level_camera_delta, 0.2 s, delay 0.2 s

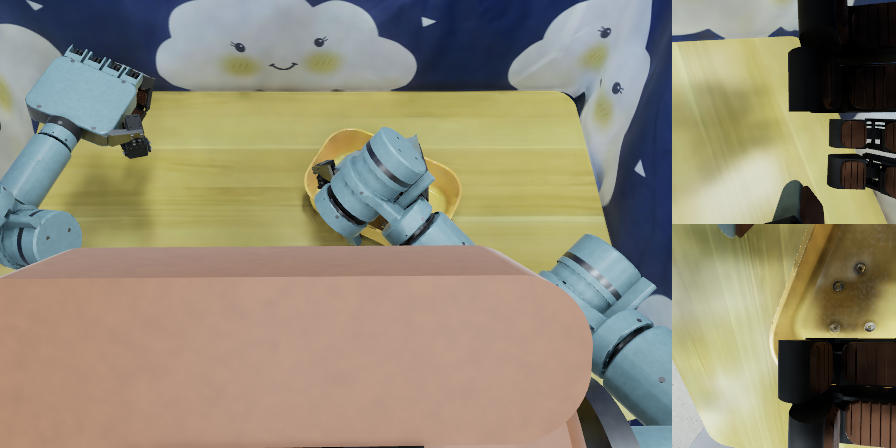R 77 773 397, 19 75 -63, -62 -41 -67, 144, tips -77 -43 123, -127 -206 90, -99 -215 89, -14 -82 62, 5 -92 53. L -290 681 496, -16 99 2, -9 -3 100, 20, tips -72 82 101, -70 109 105, -48 122 106, -12 82 60, 8 91 52. Camera 846, 1 90 44, 100 -1 0

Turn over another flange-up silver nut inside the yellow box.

R496499503500500500501t500500500i500500500m501501501r500500499l500500500 L500500500500500500501t500500500i500500500m500500500r500500500l500500500
